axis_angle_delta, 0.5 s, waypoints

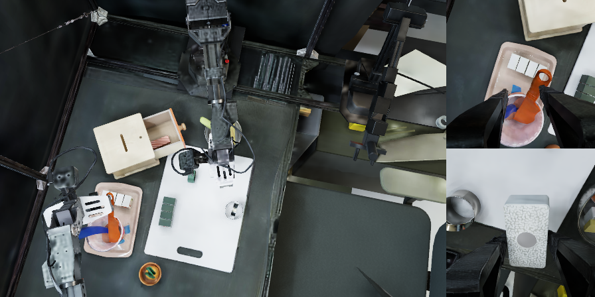R -117 -121 136, -1 8 -100, 33 -94 -8, 38. L 200 49 254, 17 -42 -89, -91 -41 2, 29. Camera -154 107 1286, 4 -24 -97, -98 -20 1

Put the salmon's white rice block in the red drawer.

right position: 8.2 -3.1 4.0; rotation: -0.73 -0.34 0.59 6.1; gripper: 2.5
left position: 0.0 0.0 0.6; rotation: -0.89 -0.46 -0.01 1.0; gripper: 3.0
